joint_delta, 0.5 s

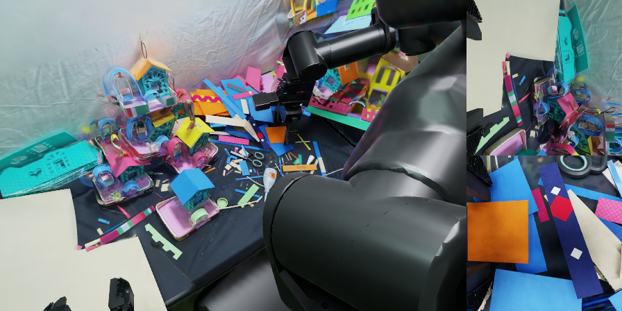R joints -51 -50 84 -98 -48 70 11, 309 -285 -3, -7 -2 -100, 84 -54 -5, 78. L joints 37 8 45 -116 4 18 -63, 258 433 152, 75 -33 -58, -37 -93 4, 82. Camera 46 362 805, 32 -46 -83, -69 -71 13

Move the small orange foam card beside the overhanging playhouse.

R497494497490495506499495
